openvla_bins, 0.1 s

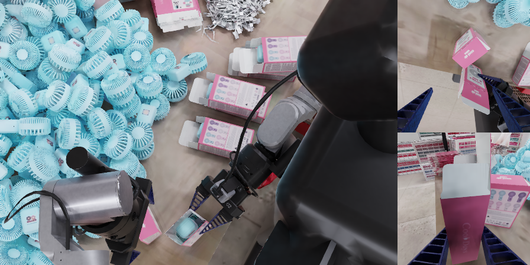R -9 220 989, -69 72 5, -69 -67 27, 47. L -116 196 859, 13 35 93, 24 -92 31, 103. Camera 1113, 0 -32 -95

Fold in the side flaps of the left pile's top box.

127 131 130 127 126 128 5 130 128 129 128 130 132 255
